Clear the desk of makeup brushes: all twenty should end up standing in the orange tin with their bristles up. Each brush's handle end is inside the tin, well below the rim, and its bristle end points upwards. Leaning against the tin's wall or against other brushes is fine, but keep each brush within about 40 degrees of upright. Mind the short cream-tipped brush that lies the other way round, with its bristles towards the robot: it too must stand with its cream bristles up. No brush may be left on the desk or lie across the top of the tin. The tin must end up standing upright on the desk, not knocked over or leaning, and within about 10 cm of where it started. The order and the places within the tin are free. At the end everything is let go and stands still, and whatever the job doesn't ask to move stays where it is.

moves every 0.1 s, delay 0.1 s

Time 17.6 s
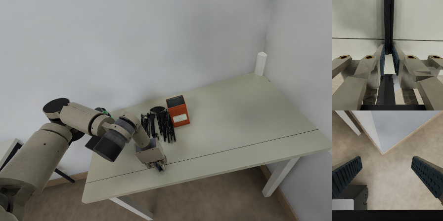C545 R619709229522591535588498452077e580628141 L455654315500600500599500516012e394570334 E532550

L501501489500501500518e503513497
L500500497500500500518e499513497
L499496510499500500515
L497491522
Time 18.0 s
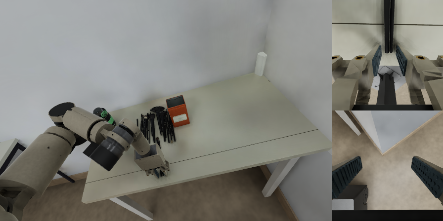C545 R619709229522591535588498452077e580628141 L455654312500600500599500515027e395573333 E532550

L494494543
L491498561
L492499550
L495499534e494500500
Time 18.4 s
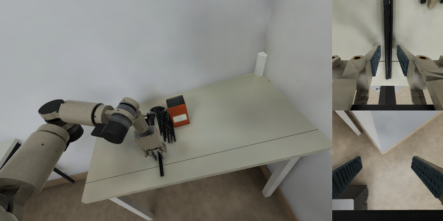C545 R619709229522591535588498452077e580628141 L453652331500600500599500514028e390570334 E532550

L498500517
L500500503
hold
hold
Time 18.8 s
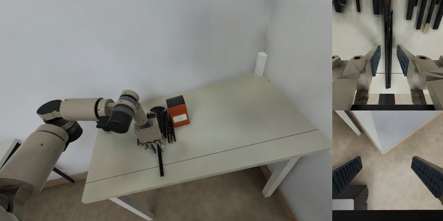C545 R619709229522591535588498452077e580628141 L452652337500600500599500515028e388569334 E532550

L498502510
L497503520
L498504517
L498505511
L499505505
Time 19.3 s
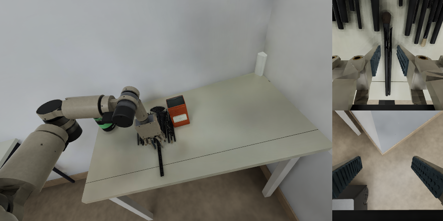C545 R619709229522591535588498452077e580628141 L451653343500600500599500515028e388569334 E532550

L500506501
L500504500500500500471
L499501499500500500471
L500500499500500500482
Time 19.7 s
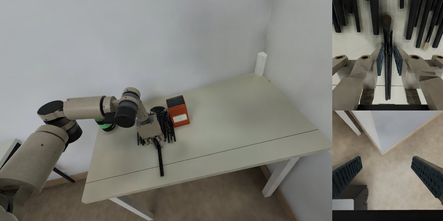C545 R619709229522591535588498452077e580628141 L451655344500600500599500515015e388570334 E532550

L500500500500500500488
L500488499500500500488
L501475498500500500488
L504457505507502500490
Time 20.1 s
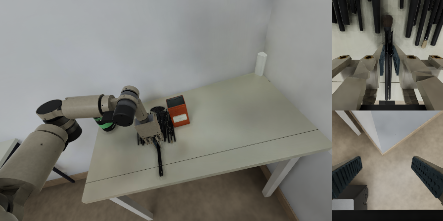C545 R619709229522591535588498452077e580628141 L451652344500600500599500515013e388568334 E532550

L507443510513503500490
L511440514517504500490
L512442518520506501490
L512443519521506501490
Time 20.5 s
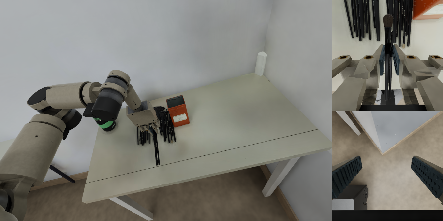C545 R619709229522591535588498452077e580628141 L453628348499598520600499510013e391557335 E532550

L513443519522506500490
L515445521523508499490
L517449522524510498490
L520456523526513497490
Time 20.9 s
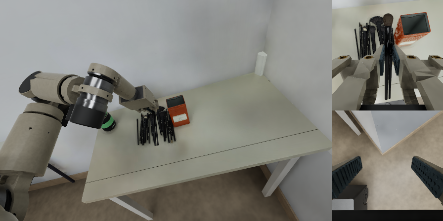C545 R619709229522591535588498452077e580628141 L458607356502588548600498500013e396546335 E532550

L522460525528515496490
L523469526528517494490e488529503
L525476527528518493490e481572502
L525484526528519493490
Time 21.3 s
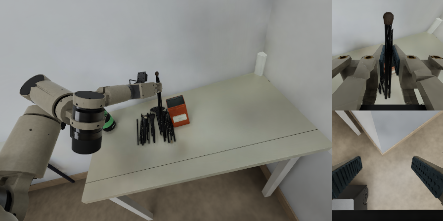C545 R619709229522591535588498452077e580628141 L470587369526554580596496472013e393551335 E532550

L524490526528519492490
L516495521521514495490
L508499515513509498490e474523490
L504499507506504499490e488516493
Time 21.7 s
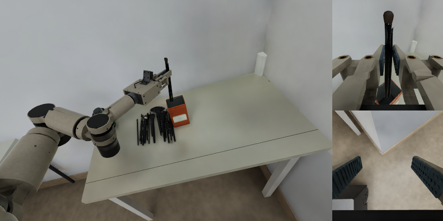C545 R619709229522591535588498452077e580628141 L480581379551519584585501448013e379571332 E532550

L499502502
hold
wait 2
L500513500
L500526500
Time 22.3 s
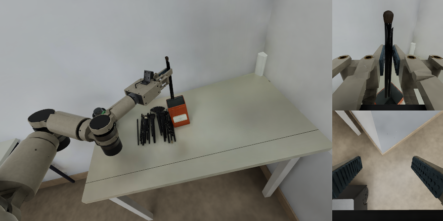C545 R619709229522591535587498452077e580628141 L480582380552516584584503446013e377575331 E532550

L500540500
L500548500
L500549501e498526488
L501547501e499523489
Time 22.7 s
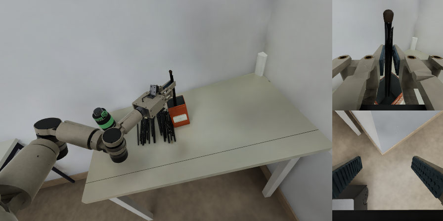C545 R619709229522591535587498452077e580628141 L480599380552516584584503447013e376582328 E532550

L502537502497500502490
L503527503496500503490
L504520504497500503490
L505518504497500503490
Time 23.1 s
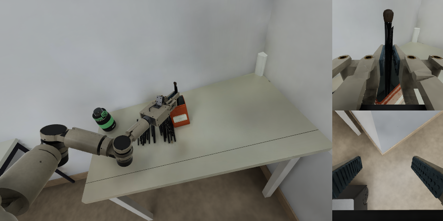C545 R619709229522591535587498452077e580628141 L481613382552521583584503446013e377588326 E532550

L503510503498500502520
L501502501500500501520
L500500500500500500516
hold
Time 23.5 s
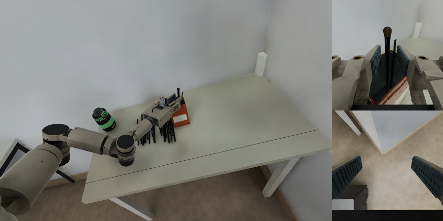C545 R619709229522591535587498452077e580628141 L482617382551524582584504446029e378588326 E532550

hold
hold
L495495491
L490491483
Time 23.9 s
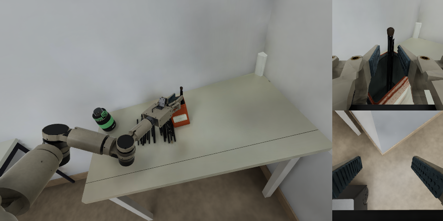C545 R619709229522591535587498452077e579628141 L482617382551524582584504446030e378588326 E532550

L477492473496497501540
L465494465492493501540
L460510474486488502533
L459524485481484504515
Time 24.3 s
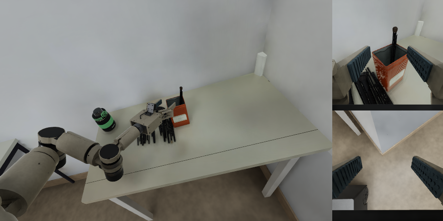C545 R619709229522591535588498452077e580628141 L470615370543532584589500454065e374590324 E532550

L461526486479483504500e511516493
L461526486479482503500e510518491
L460528485479482503500
L461526486479482503500
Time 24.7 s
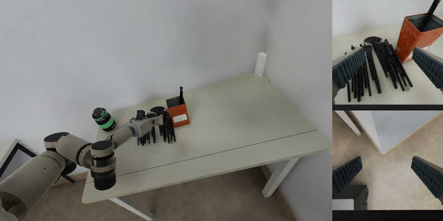C545 R619709229522591535587498452077e580628141 L451626364518560578598496481074e378595322 E532550

L461525487480482503500
L461525488480483503500e500510493
L471519491485487502500e500511492
L482513493490491501500
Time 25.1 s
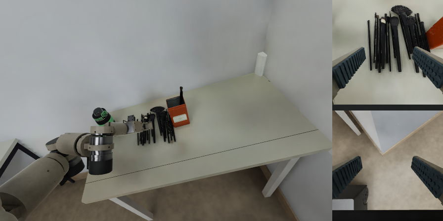C545 R619709229522591535587498452077e580628141 L434637359497581558600498508074e379597320 E532550

L491506497495496501500
L498501500
hold
hold
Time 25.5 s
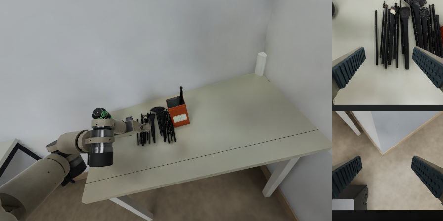C545 R619709229522591535587498452077e580628141 L431639358493585553599500513074e378598320 E532550

hold
L495503509495500499460
L491506518490499498460
L483510533482498497460
L478513545475498496469
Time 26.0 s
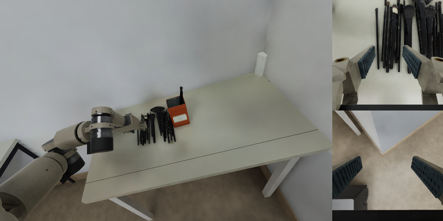C545 R619709229522591535587498452077e580628141 L428642363494591541599500513040e376594322 E532550

L475512549474496496483
L478511546476496497493
L488505528486498497500
L496507514494499498500
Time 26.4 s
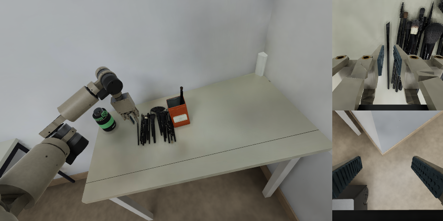C545 R619709229522591535587498451077e579628141 L419647382499600507599500516016e381583329 E532550

L495516511494499499500
L497510506497499500500
hold
hold
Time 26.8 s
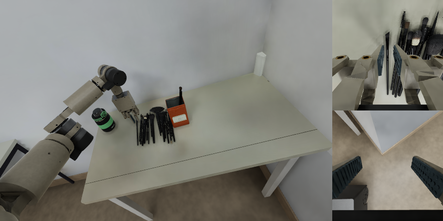C544 R619710230522591535587498451077e579629142 L419652388500600501599500517016e387581333 E532550

hold
hold
L499504499
L497508499
L498507499
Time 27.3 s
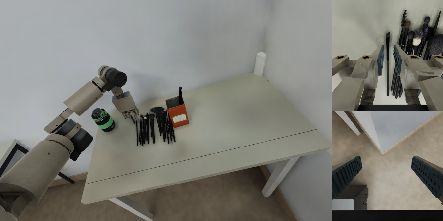C544 R619710230522591535587498451077e579629142 L419653387500600501599500517016e387582333 E532550

L500506499
L500505500
L500504500
L500502500499501500483
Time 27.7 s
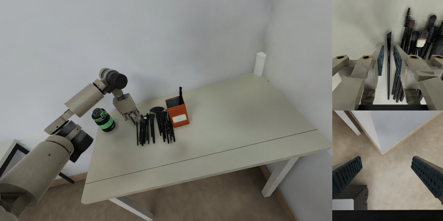C544 R619710230522591535587498451077e579629142 L419655387500600501599500517016e387583332 E532550

L500501499499501500483
L500500500500500500493
hold
L500489499
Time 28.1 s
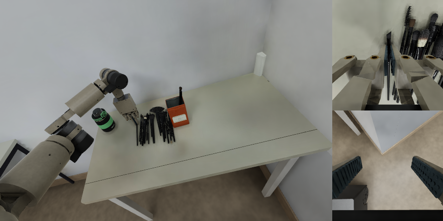C544 R619710230522591535587498451077e579629142 L419656387500600500599500516004e387583333 E532550

L500477498
L508459499506501500496
L514446499511503500496
L519445499515505501496
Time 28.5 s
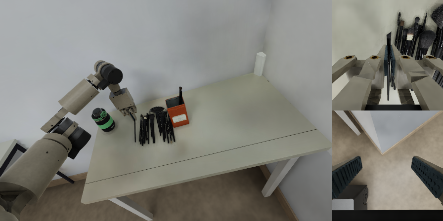C544 R619710230522591535587498451077e579629142 L420645386499600503599500516004e385580333 E532550

L524446499519505501496
L526447499520506501496
L526447499519506501496e503484505
L528449499520507500496e505484505
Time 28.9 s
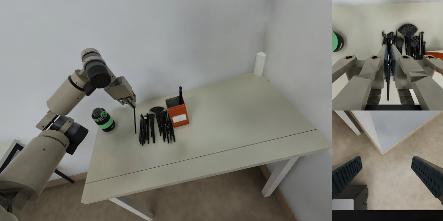C544 R619710230522591535587498451077e579629142 L431619385499595533600498507004e383576334 E532550

L529451499522508500496
L533456498523510498496
L536460498523512497496
L539467497524514496496
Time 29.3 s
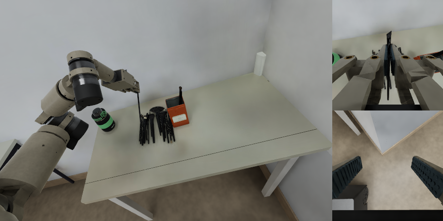C544 R619710230522591535587498451077e579629142 L444598385507578562600497493004e386572336 E532550

L541472496525515495496
L542480495525516495496
L543484495525517495496
L542488495525518495496
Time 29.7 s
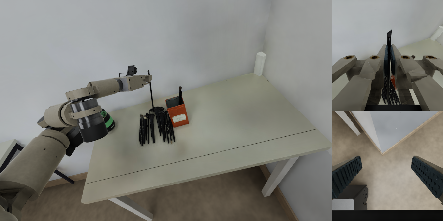C544 R619710230522591535587498451077e579629142 L461587384527552581596496471004e385576334 E532550

L542490495525518494496
L530495496518513496496e486524486
L518499498511508498496e493518489
L509500499505503499496
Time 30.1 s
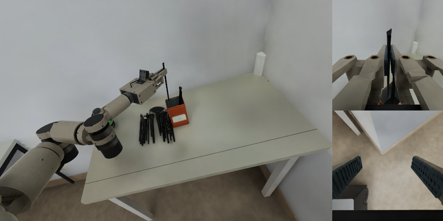C544 R619710230522591535587498451077e579629142 L479581382552517584585503447004e378586329 E532550

L500502500
hold
hold
hold
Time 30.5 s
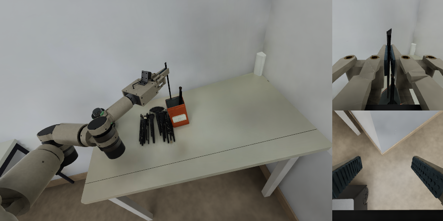C544 R619710230522591535587498451077e579629142 L480581382553515584584504446004e377589328 E532550

L500510499
L500520500
L500532500
L499539500
L499542500
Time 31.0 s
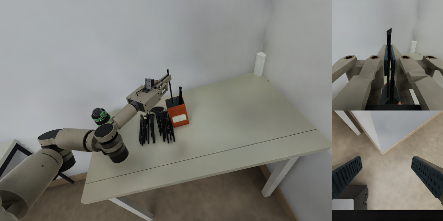C544 R619710230522591535587498451077e579629142 L480591382553514583584504446004e375592325 E532550

L499542500
L500537501499500501496
L501532501498500502496
L503525502498500503496
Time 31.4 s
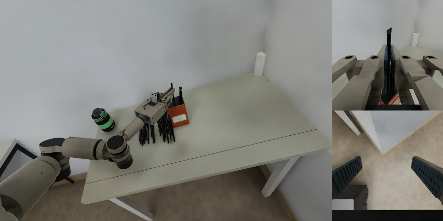C544 R619710230522591535587498451077e579629142 L480607382553516583584505446004e374597321 E532550

L504521503498500503496
L504517503498500503496
L504515503497500503496
L503507502499500501520
